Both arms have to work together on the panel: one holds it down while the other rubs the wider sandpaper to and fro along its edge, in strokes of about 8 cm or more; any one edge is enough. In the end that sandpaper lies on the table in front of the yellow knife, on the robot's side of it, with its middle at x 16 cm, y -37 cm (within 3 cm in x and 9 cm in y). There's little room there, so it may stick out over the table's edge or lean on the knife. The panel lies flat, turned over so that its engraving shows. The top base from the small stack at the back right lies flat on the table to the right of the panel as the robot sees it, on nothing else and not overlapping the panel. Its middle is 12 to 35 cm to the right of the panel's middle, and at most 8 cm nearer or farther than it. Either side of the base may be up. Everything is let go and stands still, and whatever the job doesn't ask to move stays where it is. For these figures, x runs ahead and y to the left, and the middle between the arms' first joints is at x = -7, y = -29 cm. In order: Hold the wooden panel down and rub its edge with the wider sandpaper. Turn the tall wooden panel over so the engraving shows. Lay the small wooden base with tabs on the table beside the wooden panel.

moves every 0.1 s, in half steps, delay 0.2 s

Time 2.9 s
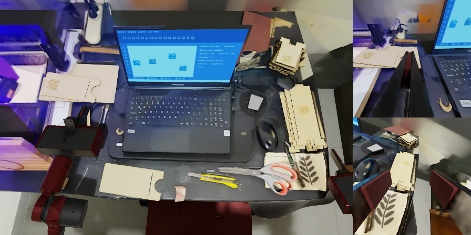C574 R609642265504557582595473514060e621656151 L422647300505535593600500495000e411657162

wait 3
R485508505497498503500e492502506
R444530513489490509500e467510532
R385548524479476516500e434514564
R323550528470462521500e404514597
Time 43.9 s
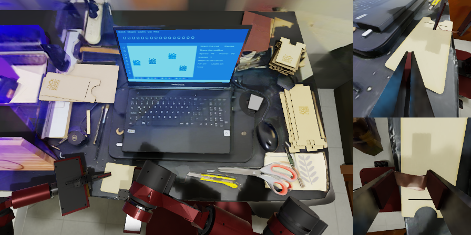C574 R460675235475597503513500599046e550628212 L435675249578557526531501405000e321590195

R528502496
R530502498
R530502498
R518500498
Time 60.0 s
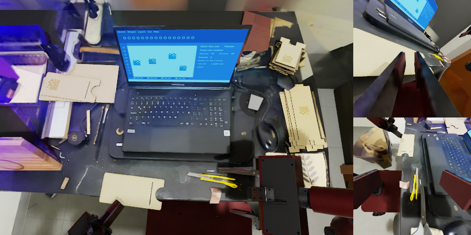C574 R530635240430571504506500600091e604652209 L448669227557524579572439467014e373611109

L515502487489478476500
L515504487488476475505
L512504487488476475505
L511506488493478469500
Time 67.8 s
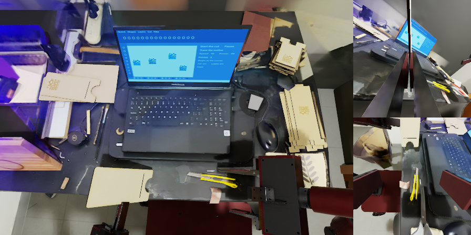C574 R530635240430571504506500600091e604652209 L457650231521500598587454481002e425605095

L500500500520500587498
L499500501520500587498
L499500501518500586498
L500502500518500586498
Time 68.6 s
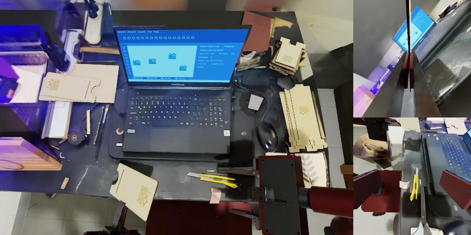C574 R530635240430571504506500600091e604652209 L456650230522499598559580488002e449599099

L499500501518500586498
L500500500511498546499
L500500500502498507498
hold
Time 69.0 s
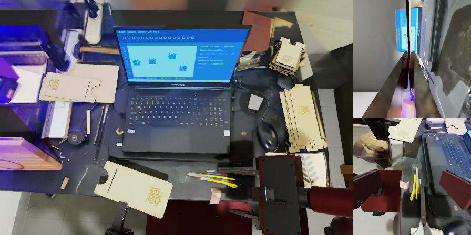C574 R530635240430571504506500600091e604652209 L457650230521500598501600500002e461597103

Le490504496
Le491504497
hold
hold
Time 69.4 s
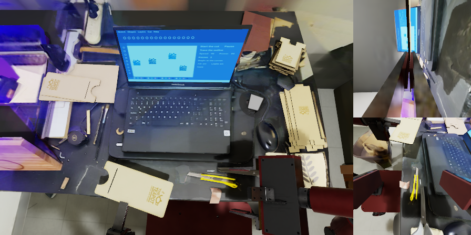C574 R530635240430571504506500600091e604652209 L457650230521500598499600500002e462596104

hold
L492512500e496510502
L469540498501492499498e493528510
L439570495501480496498e492546520
L411588493500474497498e492556529
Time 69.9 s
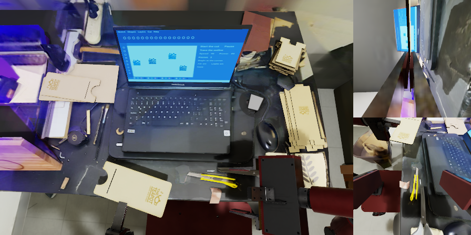C574 R530635240430571504506500600091e604652209 L455653230520500598499600500002e461598105

L395588489500470500498e494558533
L402574488501470501498e495550531
L435546491501480501498e496532521
L474516498500492500498e497512509
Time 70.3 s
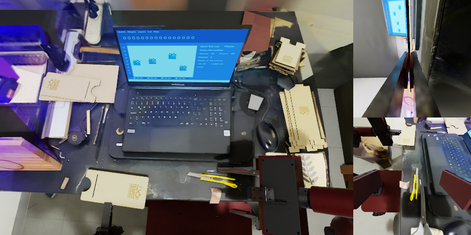C574 R530635240430571504506500600091e604652209 L436671227500500600500600500002e460608110

L496502502
hold
hold
hold
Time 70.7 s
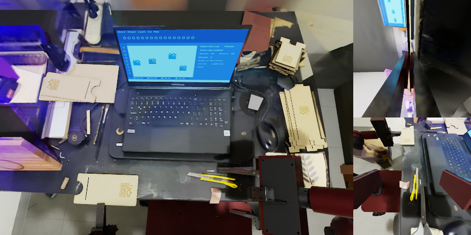C574 R530635240430571504506500600091e604652209 L430675226493500600500600500002e459612112

L500502500
L500506500
L500508500
L500504500
L500504500
L500506500
L500506500
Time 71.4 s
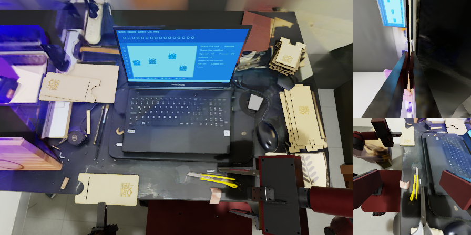C574 R530635240430571504506500600091e604652209 L430676227493500600500600500002e459612112

L500504500
L500504500
L500504500
L500504500
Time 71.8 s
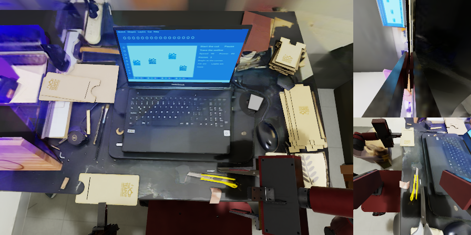C574 R530635240430571504506500600091e604652209 L430677226493500600500600500002e458613113

L500504500
L500504500
L500500500
L500500500
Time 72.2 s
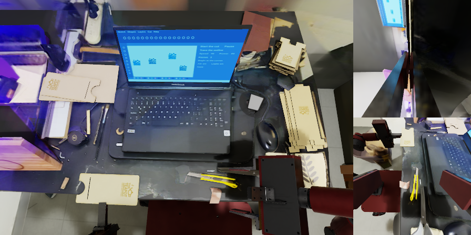C574 R530635240430571504506500600091e604652209 L430678226493500600500600500002e458614113

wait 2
L500500500500500500524
L500500500500500500524
L500500500500500500509
hold
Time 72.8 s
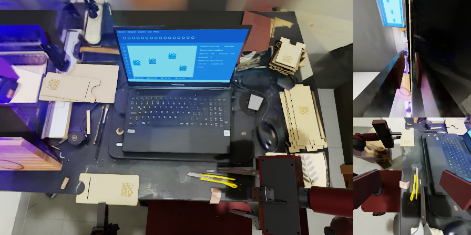C574 R530635240430571504506500600091e604652209 L430678226494500600500600500021e458614113

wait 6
L502502477e501490493
L504502435e502474483
L503498426e504470481
L502498463e501484490
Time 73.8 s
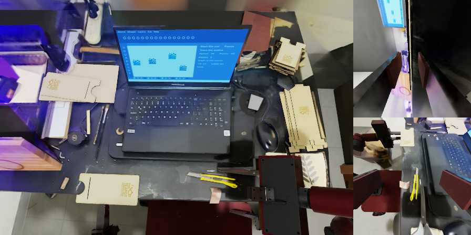C574 R530635240430571504506500600091e604652209 L430678223494499600500600501026e458613112

L500500492
hold
hold
hold
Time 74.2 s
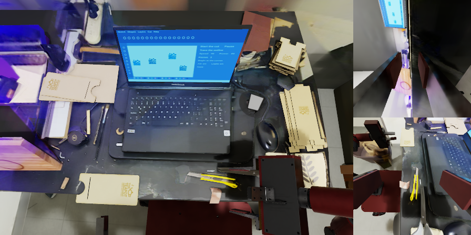C574 R530635240430571504506500600091e604651209 L430678215494500600500600500026e458609110

R506502514499506499500e502498504
R520508555494520495500e506494517
R539516605491538492500e511488529
R563520647490554488500e518482539
R590524670488566486500e521476550
R618522682488574486500e524472553
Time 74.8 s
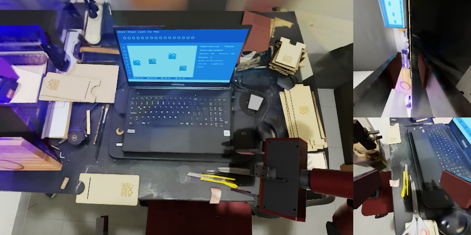C574 R536638256436575515527504596091e605650213 L430678215494500600500600500026e458609110

R642518679487578485500e525466559
R657512666490578485500e525462559
R662506643491574486500e526462554
R657502614493568488500e524464547
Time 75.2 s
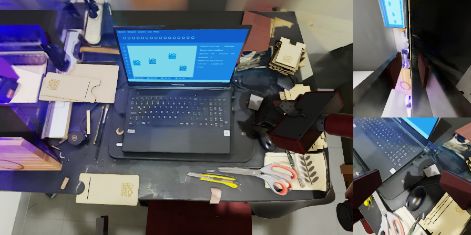C574 R563642295460584538575506566091e610643224 L430678215494500600500600500026e458609110

R636498586494556489500e518468539
R602496557496540493500e514476529
R560496529498524496500e509486517
R522498509500508497500e504496504
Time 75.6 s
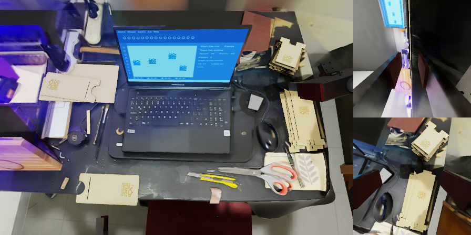C574 R591643316486588545596501527091e614637233 L430678215494500600500600500026e458609110

R504500501
hold
hold
hold
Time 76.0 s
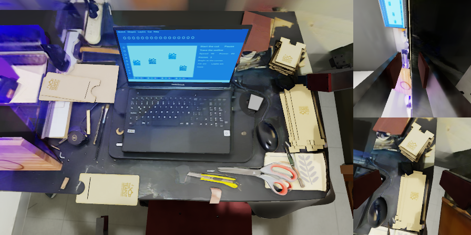C574 R599642320492589546599500517091e615635235 L430678215494500600500600500026e458609110

R499500507499502501500e497498503
R499502524499510504500e490490510
R499506545499518504500e484484520
R494510562497524506500e474474528
R491512574497528506500e467466535
R487516578496530504500e464460538
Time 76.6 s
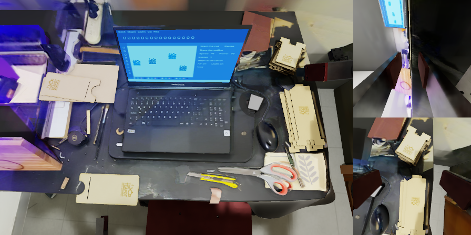C574 R599644327495589545600503506091e613632238 L430678215494500600500600500026e458609110

R483518580497532503500e460454540
R478520576497530500500e457452540
R475520570499528499500e457448537
R472518562501524496500e459450532
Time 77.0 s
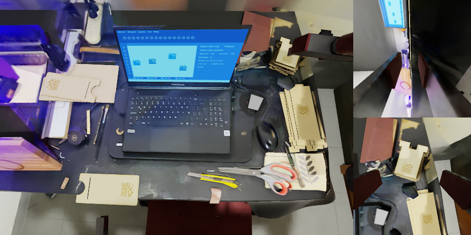C574 R597648344503590543598505482091e605623247 L430678215494500600500600500026e458609110

R472516550501520493500e461452527
R473514541501516493500e465454522
R476510532503510494500e472462518
R481506523503508494500e479472513
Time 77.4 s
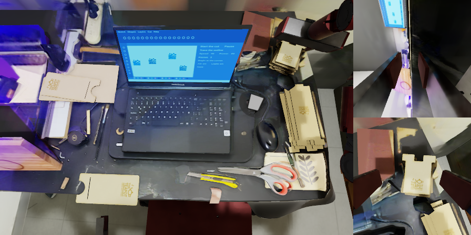C574 R592653357514590542593502464091e597613253 L430678215494500600500600500026e458609110

R489502512e488482507
R496500504e496494502
hold
hold
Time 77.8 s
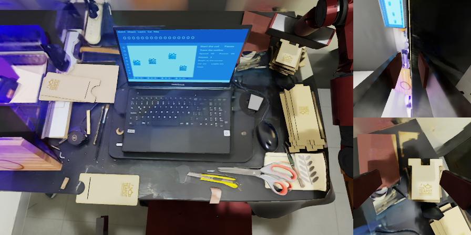C574 R588654361519588542591499459091e593608256 L430678215494500600500600500026e458609110

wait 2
R515520490e512522490
R547556467500502500500e537564469
R553564461e541570465
R528536479e521534481
